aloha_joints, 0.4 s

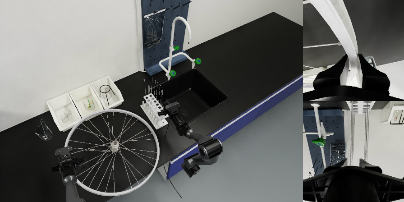R joints -8 74 -25 0 -42 -1, 363 -363 231, 99 -15 1, 15 99 0, 29. L joints -5 87 -58 15 35 -6, 377 304 133, 61 7 -79, 13 97 19, 14. Camera -236 142 1235, 51 -34 -79, -56 -83 0
[-0.091, 1.522, -1.010, 0.265, 0.619, -0.107, 0.17, -0.137, 1.283, -0.428, 0.000, -0.732, -0.013, 0.34]

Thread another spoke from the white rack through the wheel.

[-0.091, 1.522, -1.010, 0.265, 0.619, -0.107, 0.11, -0.143, 1.412, -0.505, -0.001, -0.742, -0.012, 0.33]
